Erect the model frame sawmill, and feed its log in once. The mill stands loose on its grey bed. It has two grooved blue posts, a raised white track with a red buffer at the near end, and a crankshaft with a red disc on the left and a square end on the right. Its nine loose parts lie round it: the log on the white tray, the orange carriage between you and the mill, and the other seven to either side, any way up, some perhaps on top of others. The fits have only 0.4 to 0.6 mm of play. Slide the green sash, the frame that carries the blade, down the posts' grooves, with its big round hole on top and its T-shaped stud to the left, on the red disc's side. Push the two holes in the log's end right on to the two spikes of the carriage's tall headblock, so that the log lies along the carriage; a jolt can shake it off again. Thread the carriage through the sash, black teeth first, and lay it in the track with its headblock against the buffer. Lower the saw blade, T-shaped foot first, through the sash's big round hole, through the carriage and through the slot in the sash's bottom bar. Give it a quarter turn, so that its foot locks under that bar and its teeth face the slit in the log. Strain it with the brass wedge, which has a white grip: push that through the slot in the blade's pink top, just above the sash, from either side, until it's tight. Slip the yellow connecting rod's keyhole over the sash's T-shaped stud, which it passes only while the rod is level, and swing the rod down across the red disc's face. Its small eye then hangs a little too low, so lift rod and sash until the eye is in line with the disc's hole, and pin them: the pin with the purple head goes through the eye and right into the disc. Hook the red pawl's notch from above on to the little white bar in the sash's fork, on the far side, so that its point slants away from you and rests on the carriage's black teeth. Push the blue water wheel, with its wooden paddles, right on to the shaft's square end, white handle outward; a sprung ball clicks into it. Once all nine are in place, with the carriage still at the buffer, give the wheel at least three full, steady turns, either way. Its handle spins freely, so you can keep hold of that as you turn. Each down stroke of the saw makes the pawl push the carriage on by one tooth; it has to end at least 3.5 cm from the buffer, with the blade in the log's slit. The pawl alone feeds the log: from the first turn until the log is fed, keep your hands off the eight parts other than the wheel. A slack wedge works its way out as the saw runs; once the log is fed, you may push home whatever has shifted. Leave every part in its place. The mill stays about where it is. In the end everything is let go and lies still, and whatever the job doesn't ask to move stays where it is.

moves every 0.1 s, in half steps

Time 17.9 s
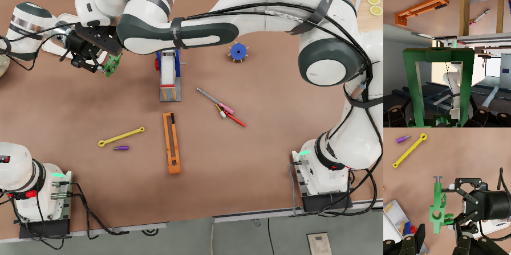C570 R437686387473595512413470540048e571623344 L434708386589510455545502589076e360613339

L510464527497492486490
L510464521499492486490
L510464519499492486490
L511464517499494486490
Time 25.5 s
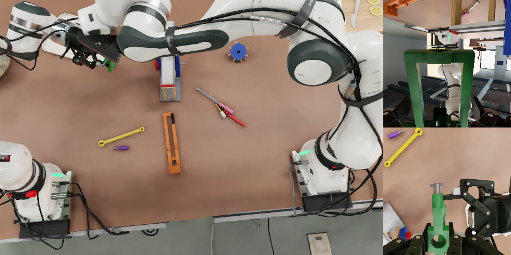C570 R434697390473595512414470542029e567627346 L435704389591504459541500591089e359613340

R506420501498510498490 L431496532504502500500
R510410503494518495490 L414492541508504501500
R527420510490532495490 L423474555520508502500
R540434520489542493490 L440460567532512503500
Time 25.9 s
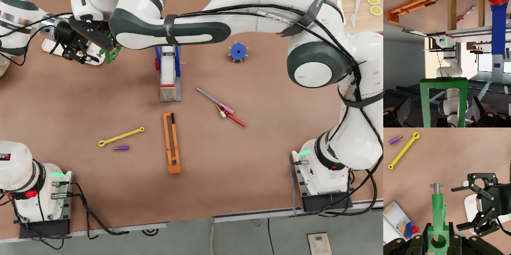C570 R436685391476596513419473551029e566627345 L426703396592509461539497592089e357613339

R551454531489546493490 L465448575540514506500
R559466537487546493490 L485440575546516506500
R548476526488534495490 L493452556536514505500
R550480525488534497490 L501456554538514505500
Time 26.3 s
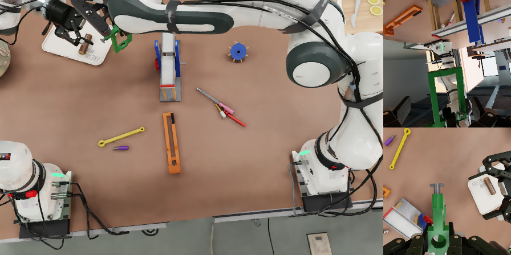C570 R443680397483597514431478569029e567627346 L423693406590519461543482589089e357612338

R556480523486538497490 L507462557537514507500
R551484517486532497490 L508474551534512507500
R560484523484534497490 L511468557536514507500
R564484528484538497490 L512464563539514508500
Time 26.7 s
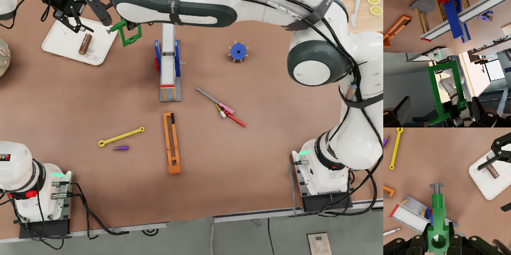C570 R450678402488598513444482581029e568626346 L426686413588528462546470584089e358611336

R556488521486532497490 L507474555534512507500
R562488526484536497490 L509472557537512509500
R568490528484540497490 L509472557541514510500
R575494533482546496490 L506482545534512507500
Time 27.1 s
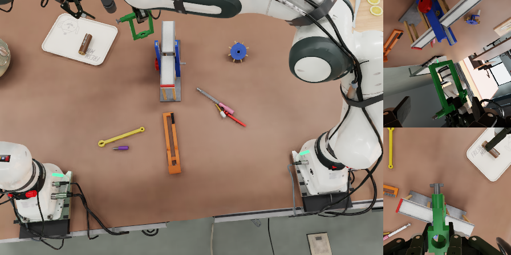C570 R457677407493599511458487590029e569626348 L428680420586536464549460577089e359611336

R579498537482550496490 L501494528524510506500
R577508535480550496490 L497508516512508503500
R572516530480550494490 L491518509508508503500
R551514517484536497490 L491520507506508503500
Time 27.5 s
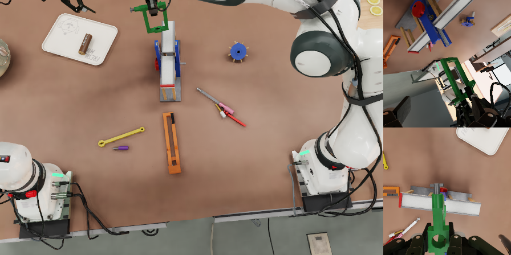C570 R468678414498600506482493598029e572625350 L429677423585540466551455573089e359610335

R534526505486530499490 L491520507506508503500
R518534496488526501490 L493516509504506500500
R511536491488520501490 L497512510
R509542491490514501490 L499508510
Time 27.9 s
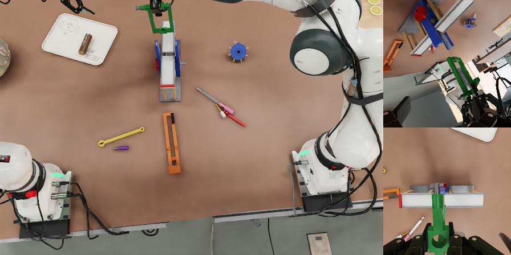C570 R472681416501600503496497600029e572625351 L428679423584542465553453571089e359611336

R507540493492508501490 L499504506
R505536492492504503490
R503526494493502505490 L498494498
R503524494493502505490 L497492494
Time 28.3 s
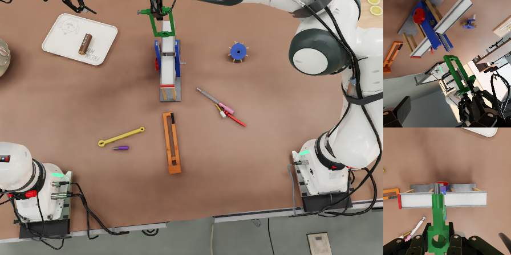C570 R473685416503600502499498600029e572626352 L428680425584542465553453570089e359612338

R503524494493502505490 L497492492
R503526494493502505490 L497494492
R503528494493502505490 L499496494
R503524494493502505490 L499498494
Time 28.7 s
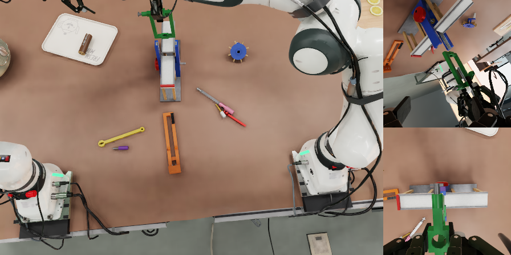C570 R473688416503600502499498600029e572626352 L428680424584541464553453570089e359612338

R505518494495502506490 L500498496
R503512494495502506490 L500498496
R505508494495502506490
R505506492493502505490
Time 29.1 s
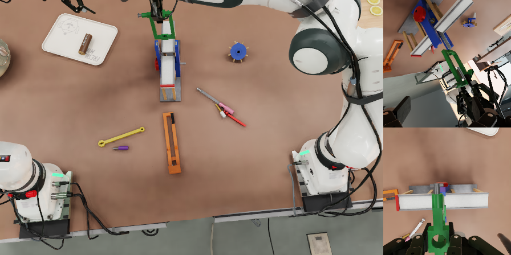C570 R472689416502600502499498600029e572626352 L428679424584541464553453570089e359612338

R505506492493502505490
R509504495496500504490
R510504495
R509502493
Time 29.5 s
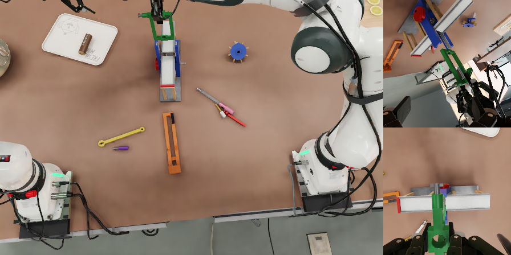C570 R472690416500600500500500600029e573625352 L428679424584542464553453570089e359612338

R507500493
R502498496
hold
hold
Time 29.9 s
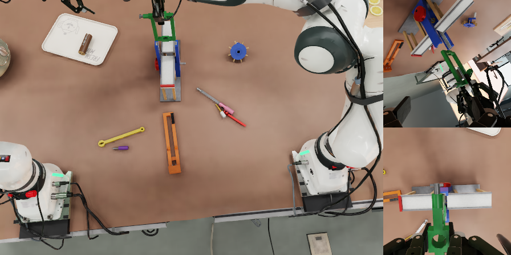C570 R474689414501600500500500600029e575624351 L428679424584541464554453570089e359612337

R498502502
R498502502
R498502502
R498502504
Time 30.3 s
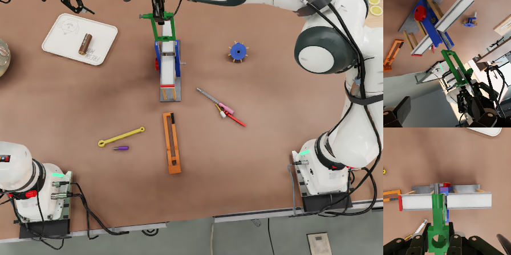C570 R474689415501600500499500600029e574624351 L428679423584541464554453570089e359612337

R496502502
R496502502
R496502502
R496502502
R496502502
R496502502
R496502502
hold
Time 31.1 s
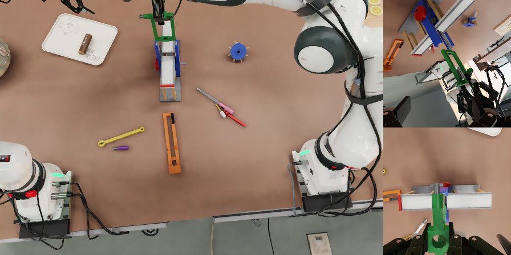C570 R474690415501600500499500600029e574624352 L428679423584542464553453571089e359612337

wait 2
R498496502e498502502
R498496502e498502502
R498496502e498502500
Re498502500
